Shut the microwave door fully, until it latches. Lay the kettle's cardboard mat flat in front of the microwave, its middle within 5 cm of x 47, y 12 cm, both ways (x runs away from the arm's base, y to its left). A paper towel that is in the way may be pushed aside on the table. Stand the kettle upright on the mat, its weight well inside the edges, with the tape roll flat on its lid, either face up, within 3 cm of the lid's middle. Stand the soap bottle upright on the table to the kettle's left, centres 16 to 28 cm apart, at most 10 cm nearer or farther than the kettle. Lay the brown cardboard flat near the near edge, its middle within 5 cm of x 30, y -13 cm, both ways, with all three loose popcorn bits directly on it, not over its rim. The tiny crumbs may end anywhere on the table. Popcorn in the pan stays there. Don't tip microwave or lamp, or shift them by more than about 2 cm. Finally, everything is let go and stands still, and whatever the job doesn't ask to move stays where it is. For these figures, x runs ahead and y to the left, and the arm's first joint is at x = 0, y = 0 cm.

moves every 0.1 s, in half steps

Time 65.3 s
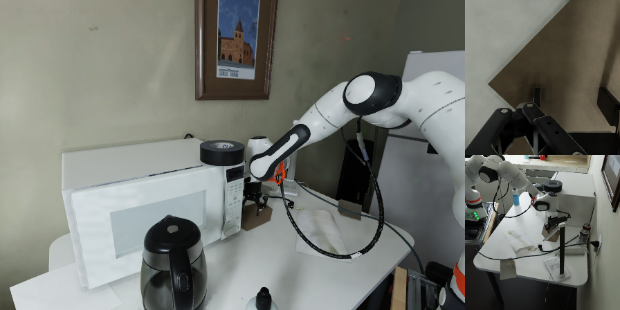C518 R525639470498600504596503472063e595509396

R542562441490506497500
R542562441490508495500
R542560443490508497500
R540560444492508497500
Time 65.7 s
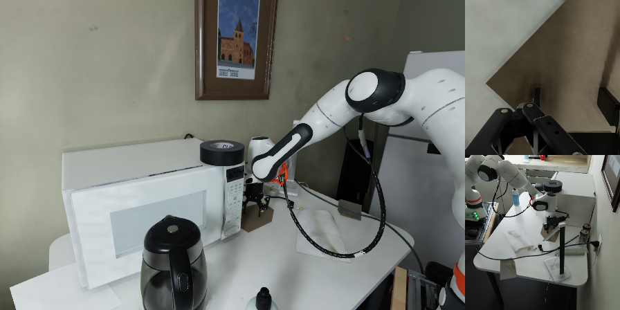C518 R526639468499600503596502472063e596507396

R540560444492508497500
R540560444492506497500
R538558444492506497500
R538558444492506497500
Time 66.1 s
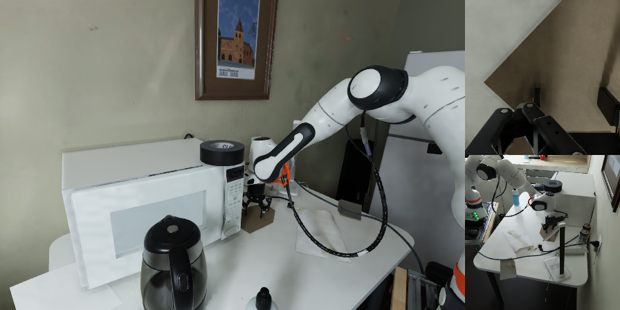C518 R528639466499600503596502472063e597505395

R538558446492508497500
R538558446492508497500
R538558446492508497500
R538558446492506497500
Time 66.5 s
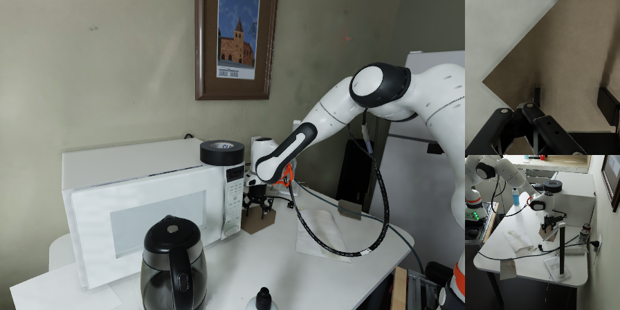C518 R529639464499600503596502472063e597503394

R538556446492506497500
R538552446492506497500
R538550446492506497500
R535550448492508497500
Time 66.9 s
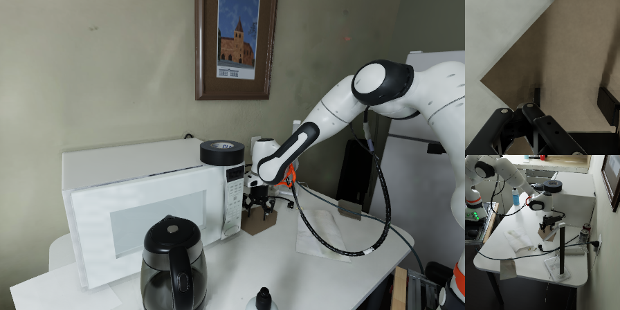C518 R531639461499600503596502472063e598502394

R535552450492508497500
R535556450492508499500
R533554450494506500500
R533556450494506500500
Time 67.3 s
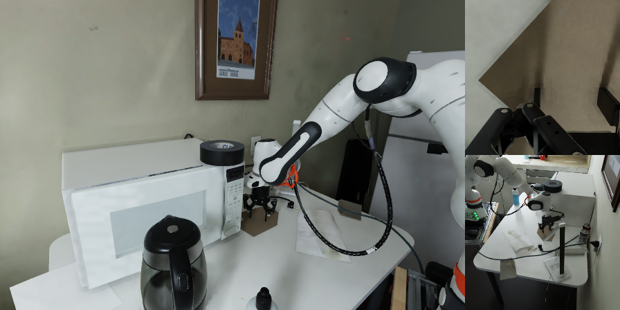C518 R532639460499600503596502472063e598501393

R535558448492506497500
R533558452492506497500
R531560454492508497500
R529564458492508497500
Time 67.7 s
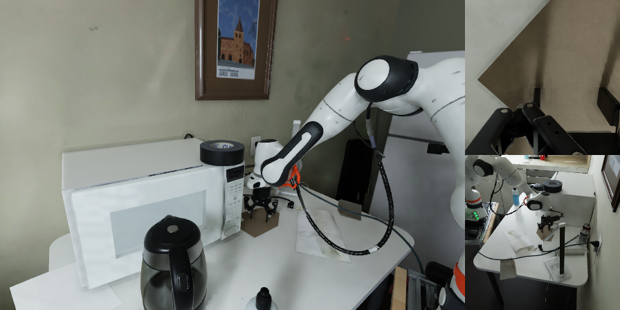C518 R533639459499600503596502472063e599500393

R529564460492508497500
R500500500500500500500
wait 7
R502474504
R501448508
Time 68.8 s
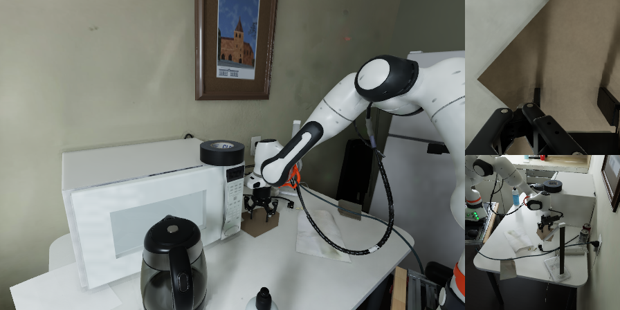C518 R533638458500600503596501472063e599499392

R501448510500518500495
R499454512500534502495
R497468508500548502494
R496480504500556504500
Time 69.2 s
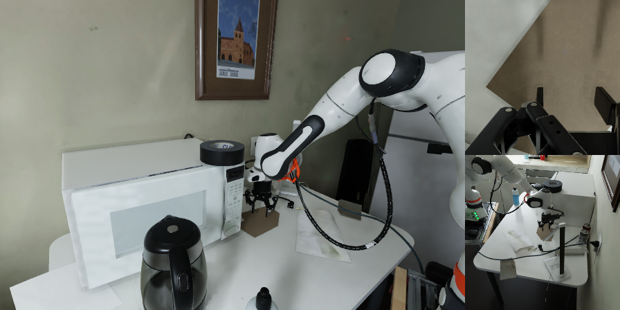C518 R533633460500600503591502459057e600497391

R496488504500558502500
R498490506500560502500
R495488510500560502500
R493486512502560502500
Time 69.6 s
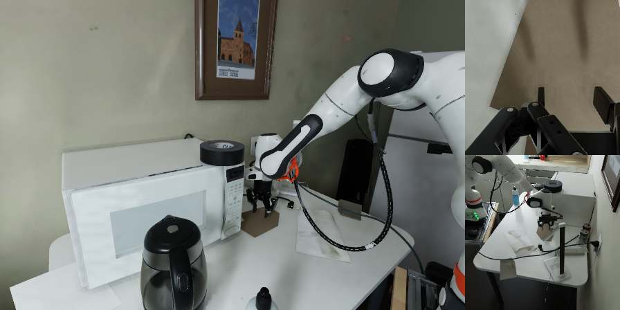C518 R534633460500600502577501436056e598496390

R493486516502560502494
R491486519504560502494
R491486521504562502494
R488488523504562502500
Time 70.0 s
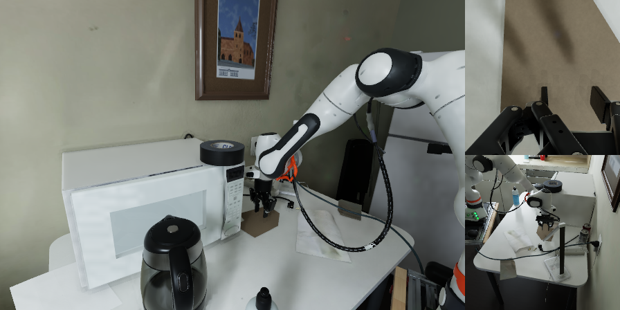C518 R535633460501600501556500417049e596496389

R486488525504562502500
R484488527504560502500
R484488527504560502500
R486490527504560502500
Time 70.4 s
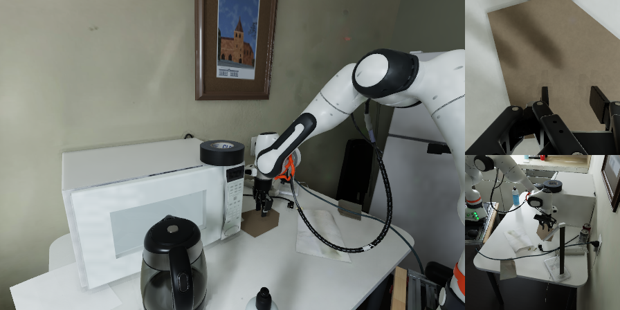C518 R535633462502600501530500405049e594496388

R486490527504560502494
R486492525504560502494
R486492525504560502493
R484492525502560502500
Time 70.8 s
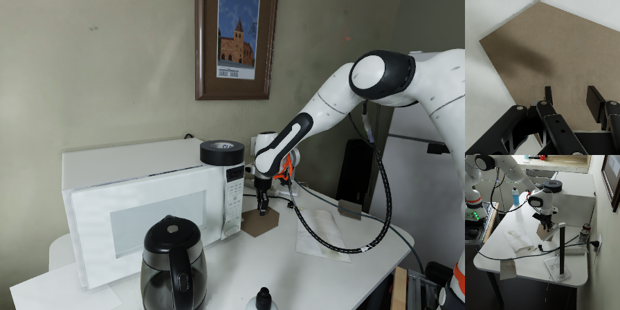C518 R535632463502600501503501400041e592496387

R484492525502560502500
R484494527502560502500
R484496525502560502500
R484498525502560502500
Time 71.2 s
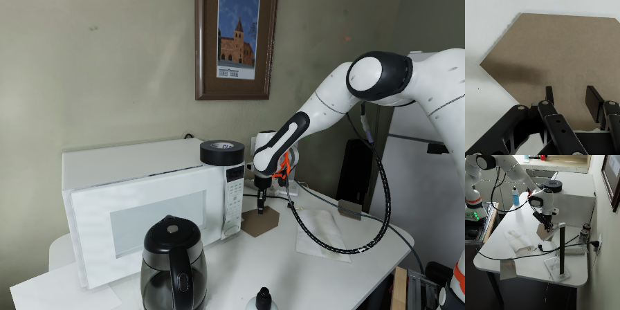C518 R535632465501600501475501403040e590496386

R484500525502560502494
R484500525502560502494
R484502527502560502494
R482502527500560502500
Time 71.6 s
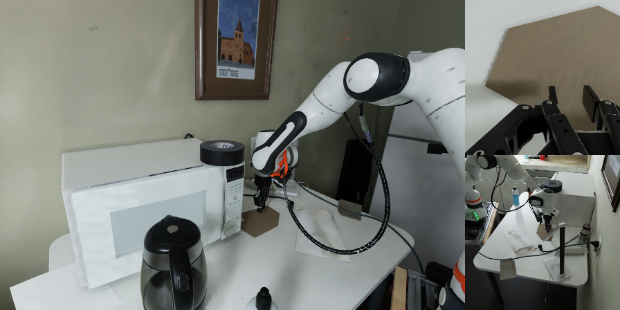C518 R535631466501600501449501414033e588496386

R482504527500560500500
R482504527500560500500
R482504529502560500495
R480504527502560502495
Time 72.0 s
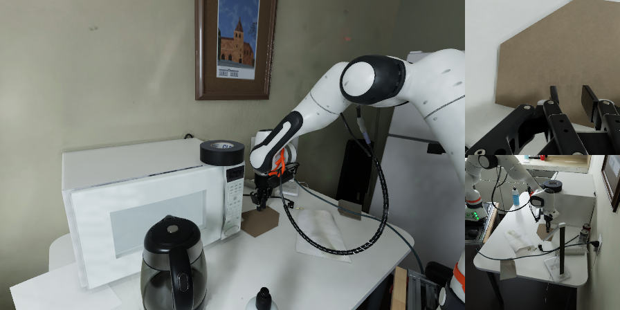C518 R536631468501600500426501432030e586497385

R480506527502560502495
R482506527500558502500
R482504527500558500500
R482504529502558500500
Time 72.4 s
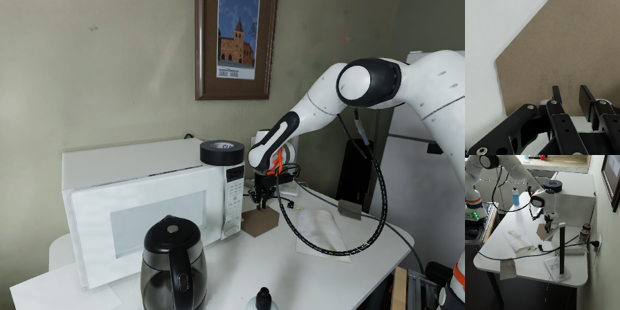C518 R536631470501600499411500455026e584498385

R480504529502560500500
R480504527502560502500
R480506525502560502494
R482504527502558502494
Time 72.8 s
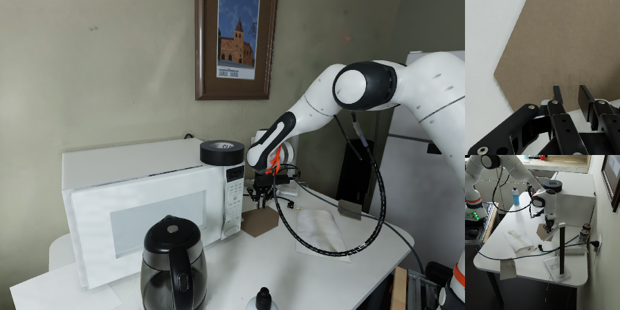C518 R536631471500600499402500482022e582499384

R482504523500542500500
R481504521500526500500
R481504517502514500500
R481504517502508500500
